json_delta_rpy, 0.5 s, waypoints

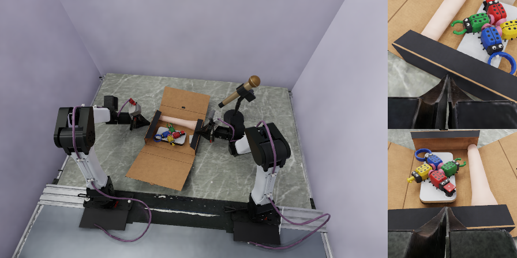R 332 -40 85, 22 97 -10, 98 -22 1, 0. L 375 208 59, 28 -91 -32, -96 -30 0, 0. Camera -173 -46 924, 53 2 -85, 8 -100 2

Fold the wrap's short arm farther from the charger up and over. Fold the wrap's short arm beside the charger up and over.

{"right": {"position": {"x": 1.3, "y": 0.2, "z": -9.7}, "rotation": {"roll": -0.6, "pitch": 1.4, "yaw": -1.1}}, "left": {"position": {"x": -2.1, "y": -0.9, "z": -2.0}, "rotation": {"roll": -0.2, "pitch": 0.7, "yaw": -0.3}}}
